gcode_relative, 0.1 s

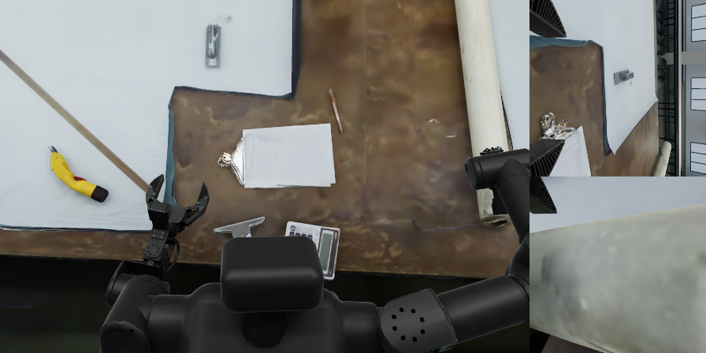R 485 -649 36, 40 -47 -79, -2 85 -52, 108. L 367 229 139, 95 -14 -29, -15 -99 -1, 108. Camera 16 -5 1255, 30 2 -95, 5 -100 -1

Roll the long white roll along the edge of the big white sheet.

T1 G91 G1 X0.1 Y-2.7 Z-0.1 A0.0 B0.0 C0.0 S107.9
